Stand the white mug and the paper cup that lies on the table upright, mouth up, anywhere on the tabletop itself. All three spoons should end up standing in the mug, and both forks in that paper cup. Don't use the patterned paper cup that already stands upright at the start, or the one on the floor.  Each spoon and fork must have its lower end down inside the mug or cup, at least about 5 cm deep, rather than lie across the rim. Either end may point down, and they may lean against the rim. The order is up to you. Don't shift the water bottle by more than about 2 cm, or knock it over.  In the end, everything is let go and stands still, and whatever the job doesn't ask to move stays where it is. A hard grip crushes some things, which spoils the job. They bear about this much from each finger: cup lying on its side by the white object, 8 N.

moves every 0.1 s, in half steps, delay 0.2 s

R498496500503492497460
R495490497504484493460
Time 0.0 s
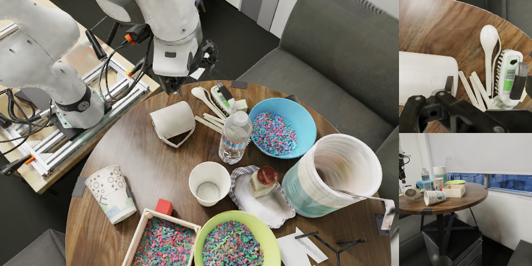C563 R500636353515598512580481557087e381549392

R487484493508474485460
R480480491511466480460
R466478486513460474468
R455476483511456472479
R441478479512454470489
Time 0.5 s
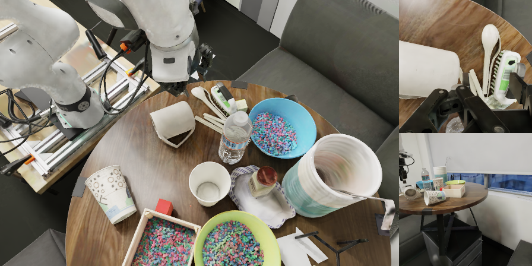C563 R499635351518597516571475566048e380549390

R431480479510454467500
R423484477511454466500
R421486477509454465500
R419490476509454463500
R419494476507456463500
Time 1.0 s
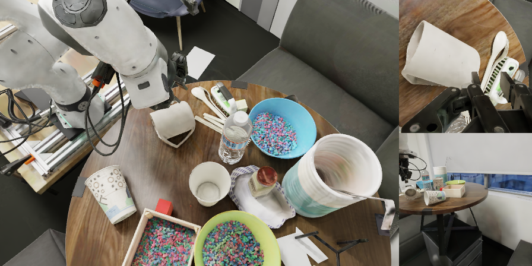C563 R490633343529592528546461580031e371551389

R423498477508456461500
R425500479506458458500
R432504483504458458500
R439506487504460458500
R458504496504470468500
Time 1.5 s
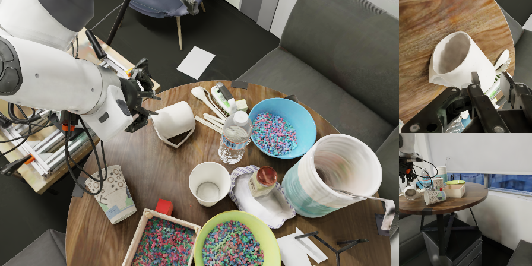C563 R475634335539583540514452587031e362555388

R467506498502472467500
R475508502501472469500
R477506503501474471500
R483508504501476471500
R486508505500478473500
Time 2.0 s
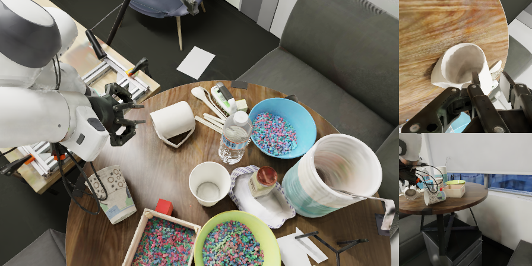C563 R467637332546575548489451587031e357557385

R490508506500480473500
R494506507501482478500
R498506508501484478500
R500506508501484478500
R502506507501486480500
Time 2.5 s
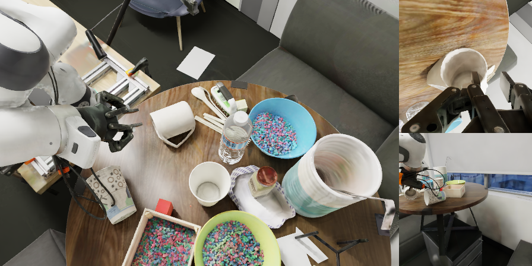C563 R465640332550569553473455585031e355558382

R503502505502490484500
R503498503503494488500
R504494501502496492500
R504494501501498494500
R504494501
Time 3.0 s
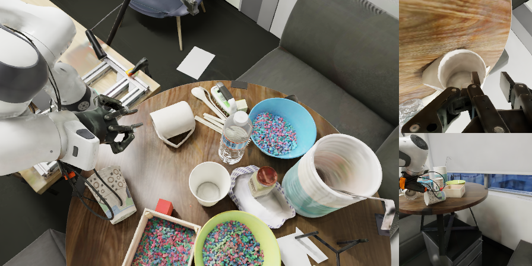C563 R464642332552565556464457583031e354558379

R504494501
R504494501
R504494501
R504494501
R502496500
hold
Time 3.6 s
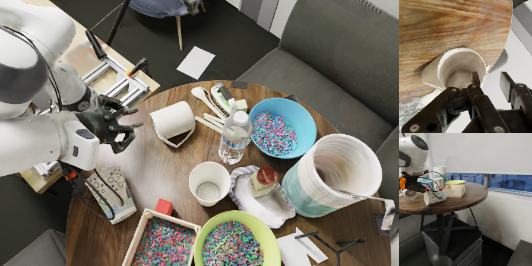C563 R465642333553564556463458583031e354558379

hold
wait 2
R506506508
R514514518
R524526527
R529536532
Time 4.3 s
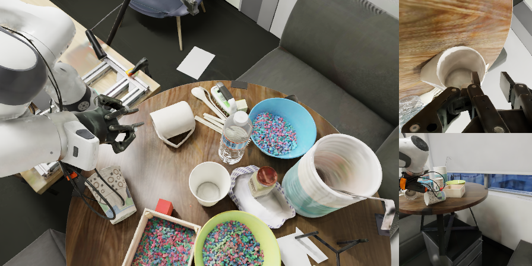C563 R465642333553563557462458582031e354558379

R527536525
R526536521
R523532516
R519528513
R518526511
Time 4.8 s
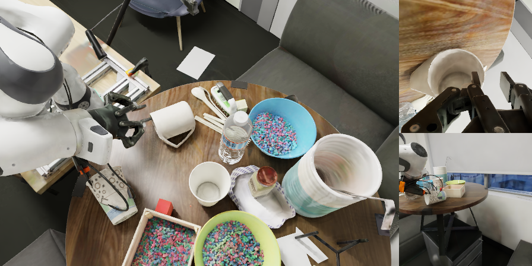C563 R469645338553562559461456581031e354557377

R515522508
R513520505
R515520506
R515522508
R513520507
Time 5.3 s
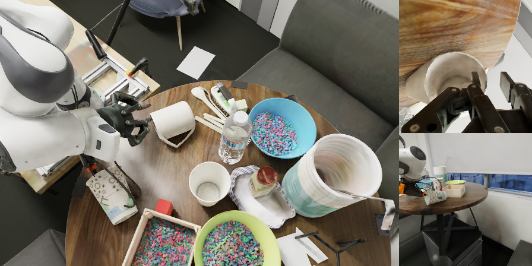C563 R471648341553561559461456581031e355557375

R509518504
R506514499
R507510498496504501500
R505510497
R505510497
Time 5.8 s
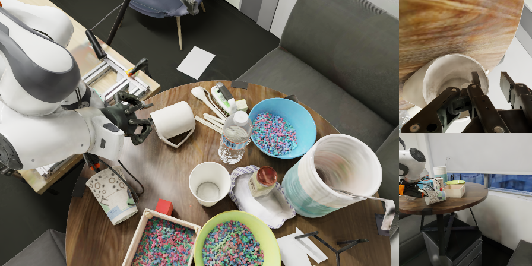C563 R472650342553561559461456581031e356557375

R505510497495502503500
R505510497495502503500
R505510497495502503500
R505510497496502501500
R505510497496502501500
R502508499
R502508499
R502506499
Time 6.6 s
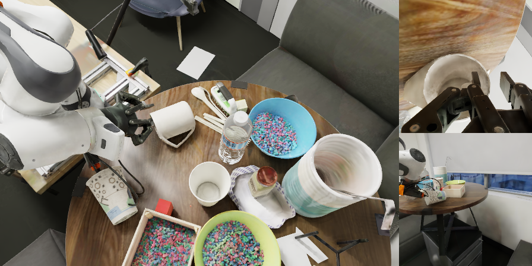C563 R473650342553562558462456581031e356556375

R502506499
R502506499
R502506499
R502506499
R502506499
R502504500
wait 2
R499502498498502500468
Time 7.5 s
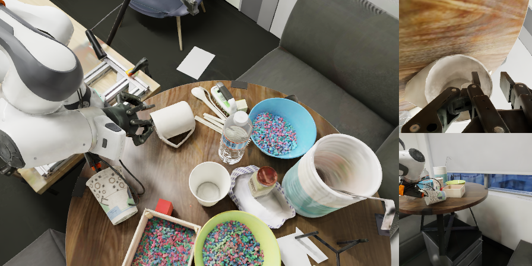C563 R473651342553563557462457582031e357556375

R499502498498502500468
R498502500500502500471
R498500500500500500481
R498500500500500500491
R496500499500500500491
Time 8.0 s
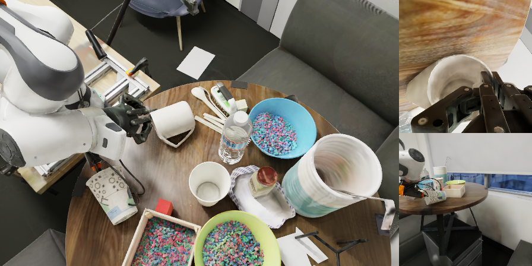C563 R473651341553563557462458582008e357556375

R496500499500500500491
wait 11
R499486504
R499472504501500502491
R499456504501502511491
R500440502504504517491
R499432498505506530491
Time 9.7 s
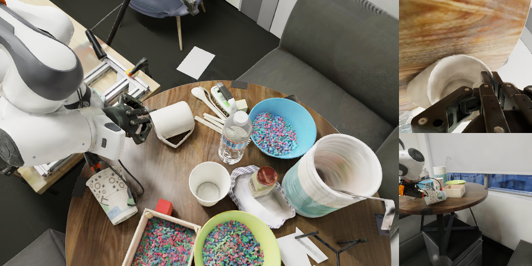C563 R473651341553563556463458583008e357556376

R498430493506508541491
R495436488506510551491
R495442486505512555491
R494450482504512559491
R495456480504514561491
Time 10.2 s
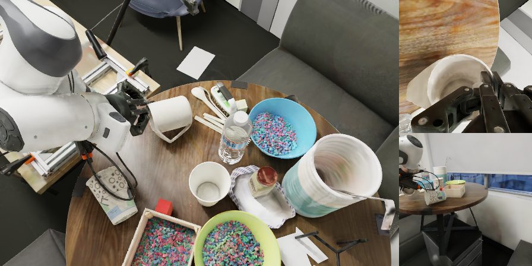C563 R472642343542571557475449582008e358555379

R495460478503514563491
R496460474501516564491
R496462474499516564491
R497464472497516563491
R497466472495516563491
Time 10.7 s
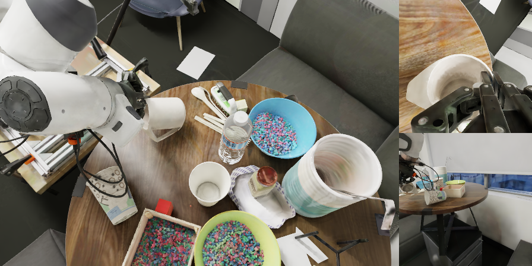C563 R470635342521580556500443582008e367552379

R497468470495516563491
R499472471493518562491
R499474471491518562491
R501478471489518561491
R500482473487518563491
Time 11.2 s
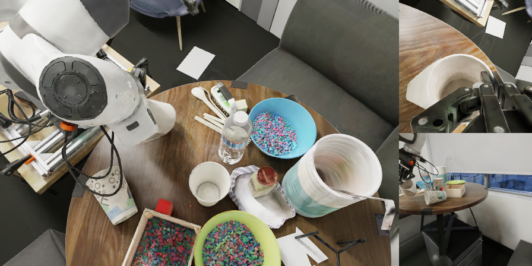C563 R467631340496584554528449582008e379549376

R500486473485516562491
R502490476485516562491
R504494476483516562491
R506498477481516561491
R507506479480514557491
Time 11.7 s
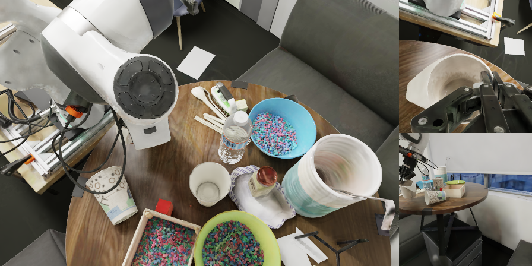C563 R465631338472582550550468580008e392547372

R509510482481514553491
R510514484483510543491
R510514486486508532491
R510510486488506524491
R509500490490504516491
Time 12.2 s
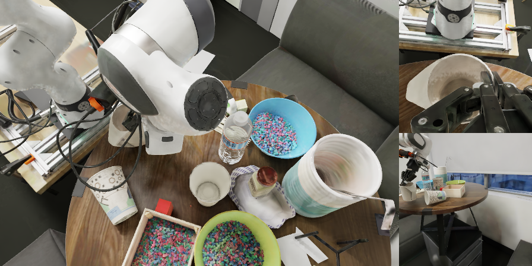C563 R464635336452574547562491578008e404548367

R509496490491502512491
R510496492492500508491
R510498492492500508491
R510500492492500506491
R510502492492500506491
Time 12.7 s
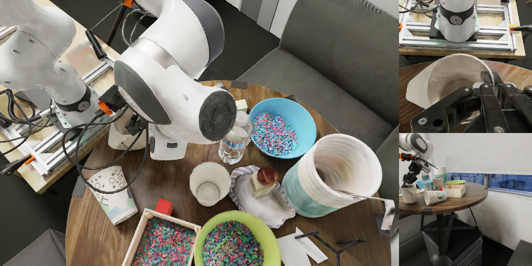C563 R464639336449572547564495577008e408549366

R510500492492500506491
R510498492491500504491
R510498492491500504491
R510498492491500504491
R510498492491500504491
R510498492491500504491
R510498492491500504491
R512498493493500504491
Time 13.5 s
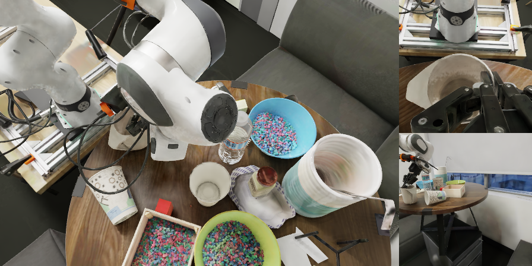C563 R464639336448571547564496577008e409549365

R512496495495500503491
R509498496
R505498495
R503496497
R503496497
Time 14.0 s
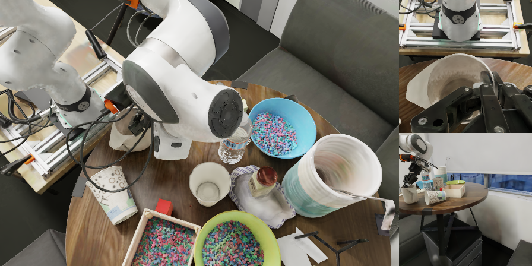C563 R465640335446572545564500577008e410549365

R503496497
R503496497
R502496499
R502496499
R500496498
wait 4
R500498500500500500523
R500498500500500500523
R498500500500500500523
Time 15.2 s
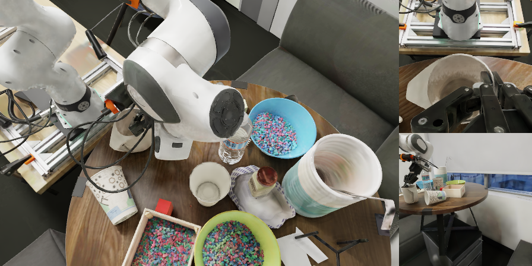C563 R465639335447572544564500577008e410549365

R498500501500500500513
R498500501
R497500503
R497502503
R495502503
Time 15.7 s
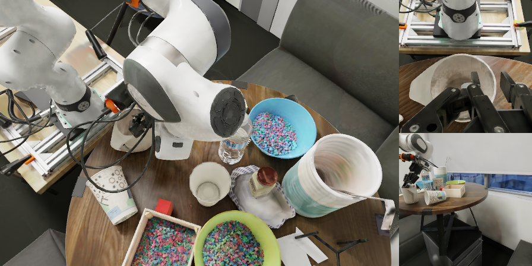C563 R466639335447572544564500577032e410549365

R495502503
R496502501
R496502501
R495502503
R495502503
R495502503
R495502503
R503488495
R511476488
R522456470499504498540
R528442451495506497540
R522446427491510494540
R513456413488514491540
R503468412488514491533
R491484409490514491523
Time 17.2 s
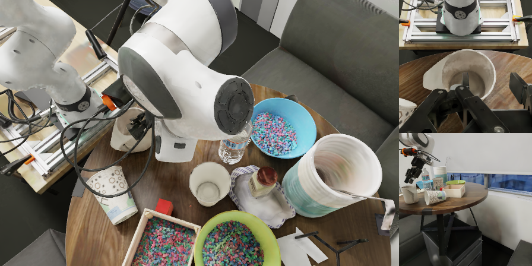C563 R469631328450576542566502575059e411550364

R484496407490512489513
R481506403488512489500
R487510419492508490500
R483516418493506488500
R482522415491506487500
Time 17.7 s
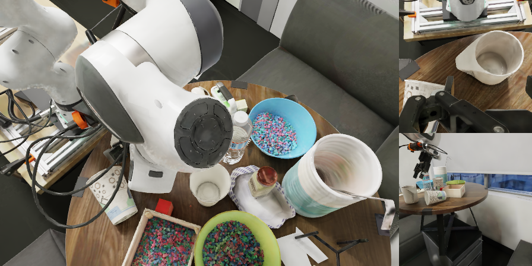C563 R466627312458581540573504568087e410550362

R476526405489506485500
R478524421493506488500
R475528426493506486500
R475530432491506485500
R476532437491506487500
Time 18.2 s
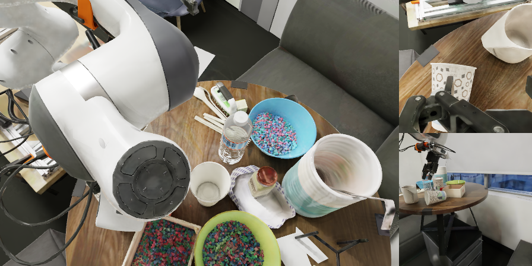C563 R461630298465586538578504562087e409550360

R477532445493504488500
R481530458495502488500
R483532467495502488500
R487530476494502490500
R488530481496502491500
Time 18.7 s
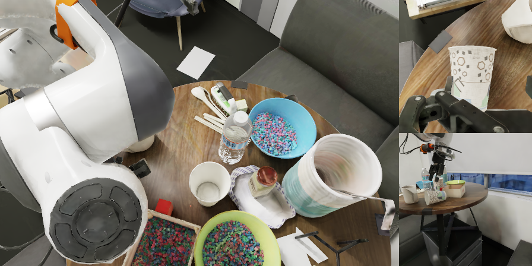C563 R457633288472589535582504557087e408550358

R487526485496502491500
R487526486497502489500
R489524487497502489500
R488522491497502489500
R493518496497500489500
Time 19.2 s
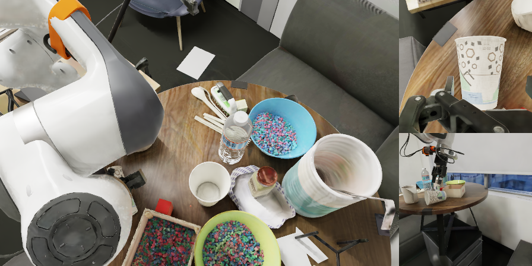C563 R456636284475591533584503554087e407550358

R496514501498500491500
R497510505500498492500
R497508505500498492500
R497508505500498492500
R497508505500498492500
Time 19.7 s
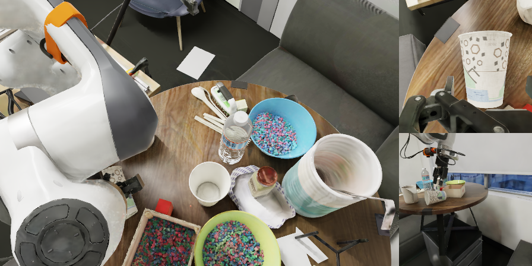C563 R455638282476592532585503553087e407550358

R497508505500498492500
R497508505500498492500
R499508506500498492500
R501504506499498494500
R502502507
R505500505
R505502503
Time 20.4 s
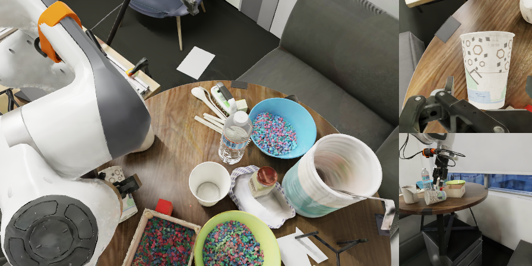C563 R454639282478593531585502553087e405550359

R506502501
R508502502
R508502502
R508502502
R508502502
R508502502
R505516505
R501530511
R496548516
R493560519
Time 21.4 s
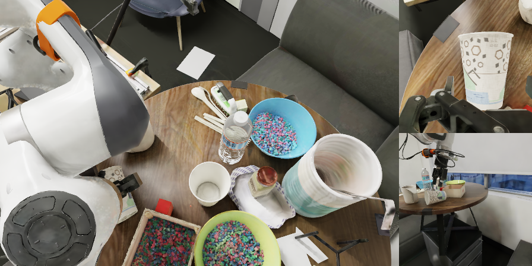C563 R454639283479593531584501554087e405549360

R490564522
R490558522
R491544520
R492534517
R492526515
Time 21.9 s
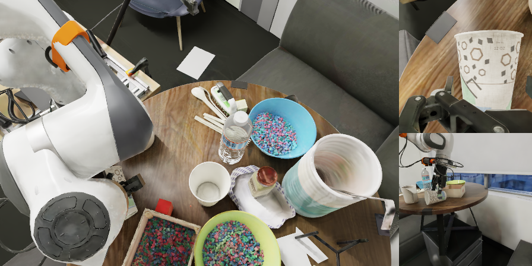C563 R453650286479593531584501554087e405549360

R491522512
R491518510
R494512507
R494510507
R495510505
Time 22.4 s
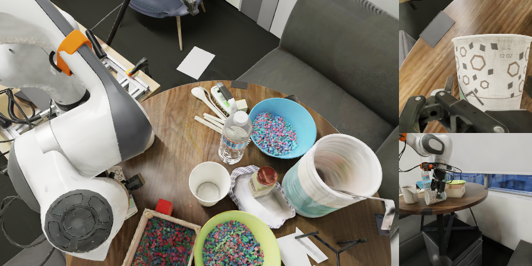C563 R452656288479593532584500554087e404549360

R494514507
R495512505
R495508505500502500491
R498502501500502500490
R498498501500502500492
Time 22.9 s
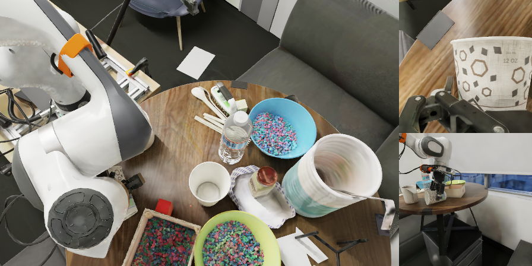C563 R451658289479593532584500554086e404549360

hold
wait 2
R497496505
R493496511
R489496518
R484494523
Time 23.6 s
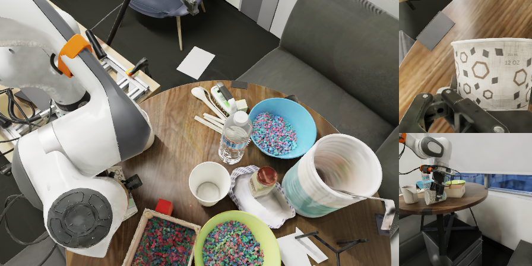C563 R451659289480593532584500554077e403549360

R481494526
R479492528
R479484526
R480476524
R482460516
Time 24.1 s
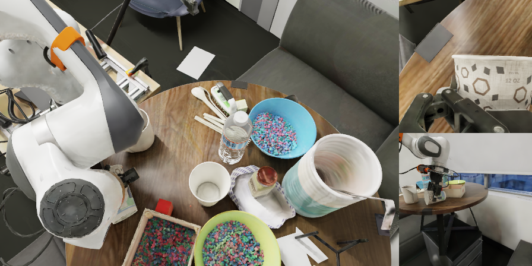C563 R449658294481592533584498554077e400548363

R481448512497500505500
R481436510498500508500
R481430510498500508500
R482424506500502508500
R483422502500502508500
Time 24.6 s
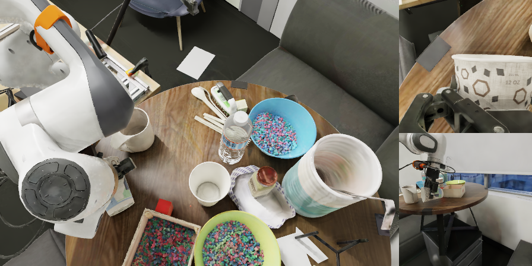C563 R448652297483593532584497555077e395548367

R484426498502506509500
R486432497504510507500
R489446495511520505500
R495456497518530500500
R503466497526538496500
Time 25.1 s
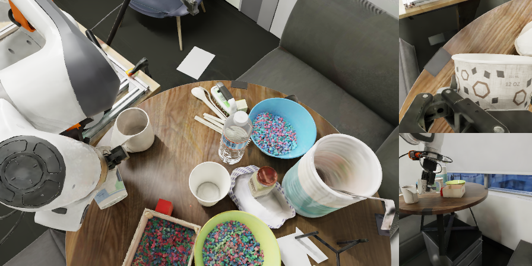C563 R447641298484593533585496553077e391547370

R506472493532544496500
R511476488536546496500
R516480485539546499500
R518482484541544502500
R521482482542542504500
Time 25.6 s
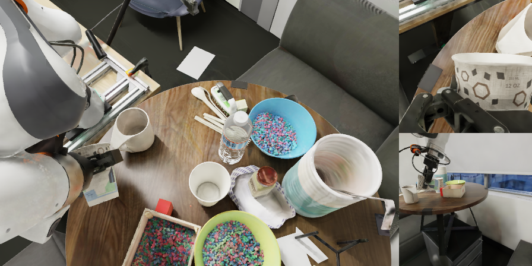C563 R447635300499587549594483531077e392548368

R523484483544540505500
R523486481546538507500
R523488481548536508500
R521490481549534510500
R519494480551532510500
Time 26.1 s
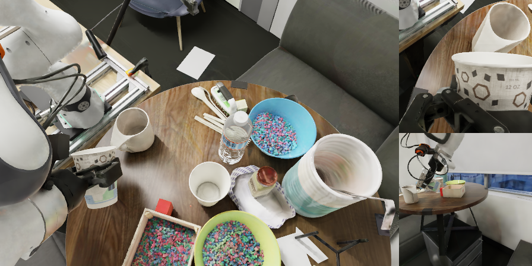C563 R451633299517573566597476501077e398549359

R519496480550530512500
R517502480552528513500
R515504479554526515500
R513508481552522515500
R509512480550518514500
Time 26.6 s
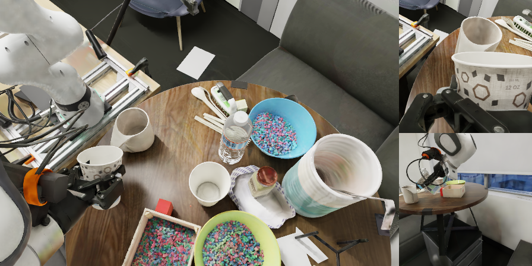C563 R455633299532551580595480475077e406553349

R507510481542514514500
R504510483538510513500
R504508484536508513500
R501502486528506511500
R501500486520502511500
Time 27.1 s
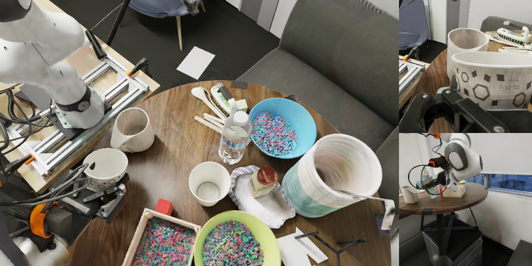C563 R456636298540531586591492460077e411559339

R499496487512500509500
R499492487508498508500
R499490487506498508500
R499490487506498508500
R499492489506498508500
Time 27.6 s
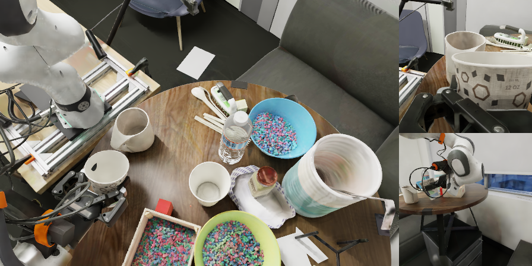C563 R457637298542525587590496457077e413561335

R499492489506498508500
R499492489506498508500
R499492489506498508500
R499492489506498508500
R499492489506498508500
R500496490506498508500
R500500492505498505500
R501502496
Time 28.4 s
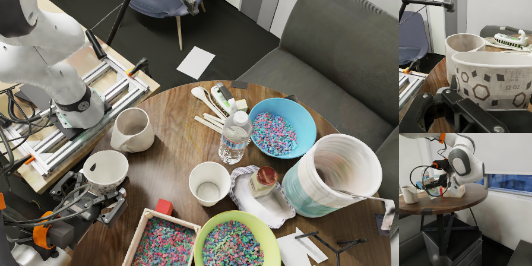C563 R457636297542524588591498458077e413561335

hold
hold
hold
hold
hold
